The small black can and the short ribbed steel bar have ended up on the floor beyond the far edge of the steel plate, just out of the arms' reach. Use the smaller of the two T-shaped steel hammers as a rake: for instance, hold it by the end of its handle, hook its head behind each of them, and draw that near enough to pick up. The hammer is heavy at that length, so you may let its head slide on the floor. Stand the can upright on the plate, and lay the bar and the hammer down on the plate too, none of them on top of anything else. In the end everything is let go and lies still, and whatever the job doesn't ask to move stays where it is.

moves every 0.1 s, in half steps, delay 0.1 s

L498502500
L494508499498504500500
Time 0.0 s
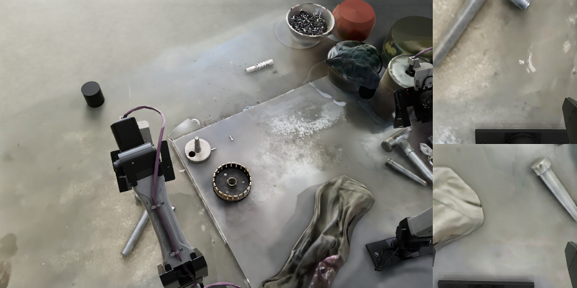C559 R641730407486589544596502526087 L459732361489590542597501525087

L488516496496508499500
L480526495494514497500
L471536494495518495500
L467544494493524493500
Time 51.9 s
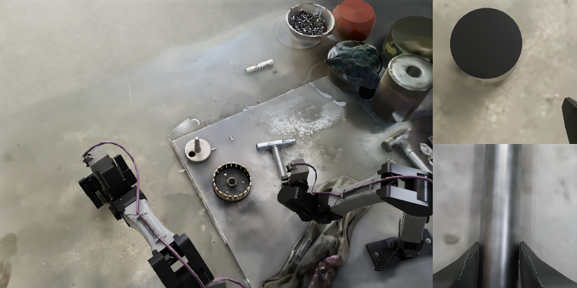C559 R563801391480546586597500522025 L420770377446559560575501566087

R506504501500502498475 L494522503495504495500
R506498501 L494516503497502496500
R506492501 L494516503
R506492501 L493514505
R504490501 L494514503
R502490500 L494514503
R502490502 L494514503
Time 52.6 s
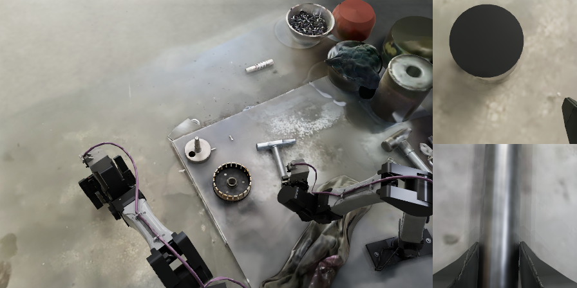C559 R563801391480547586598500522025 L420771376447560560576501565087

R502490502 L494514503
R502490500 L494514503
R502490500 L494514503
R502490502 L494514503
R502490502 L495510505
R502490502 L497500506
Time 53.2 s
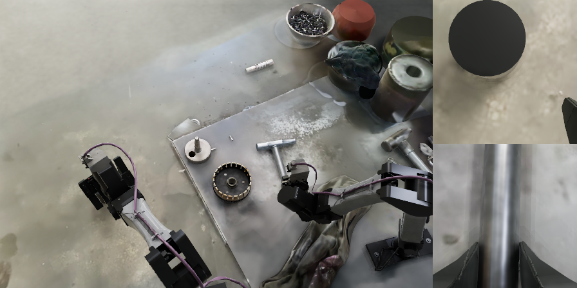C559 R563801391480547586598500522025 L420773376448562559576501565087

R502492500 L497494506
R502490502 L498492504
R500490502 L498492504
R500490502 L496492503
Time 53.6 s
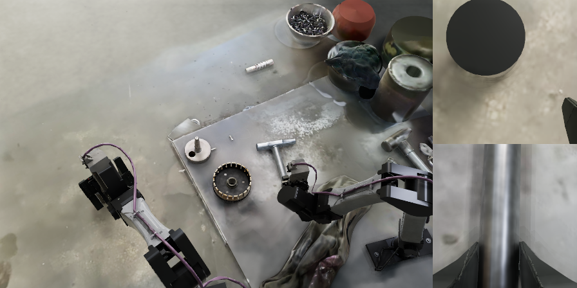C559 R564801391481547586598500522025 L420774376449562559576501565087

R500490502 L496492503
R500490502 L496492503
R500490502 L498492504
R500490502 L498492504
R498490502 L498492504
R498492502 L498492504
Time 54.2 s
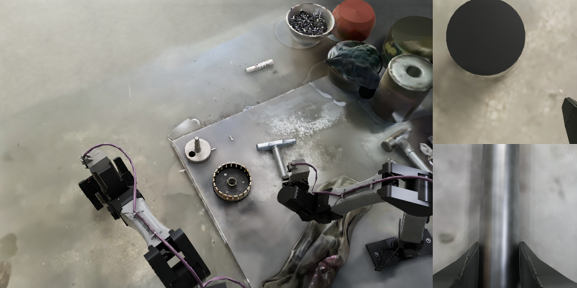C559 R564801391482547586598499521025 L420774376449562559576501565087

R498492502 L498492504
R496476514500498500490 L498492504
R495458526 L498494504
R485450553498490502490
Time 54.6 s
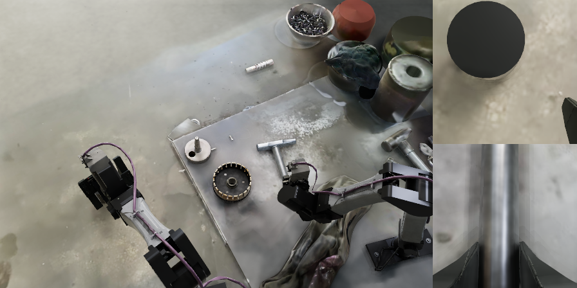C559 R565801391482548586598498521025 L419773377448562559576501565087

R476444578501486504490
R472444579503484504490
R461440582507480505490
R451436584507478509490
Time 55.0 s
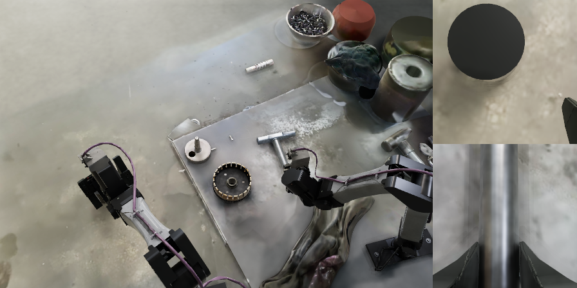C559 R567800401481553582597496525025 L419773377448562559576501565087

R444434592509476509490
R435436596511476511490
R429438596512476514490
R427440593512476514490
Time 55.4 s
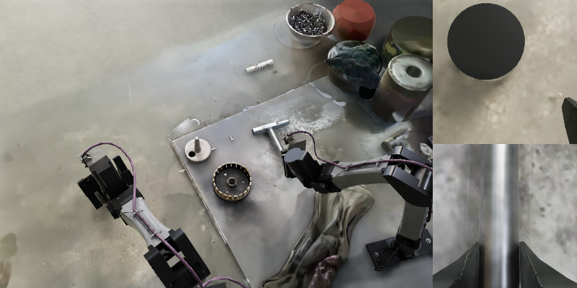C559 R565797413475555579594495533025 L419773377448562559576501565087

R423438593512474516490
R419434594514474516490
R418434592516476516490
R416432592516476518490
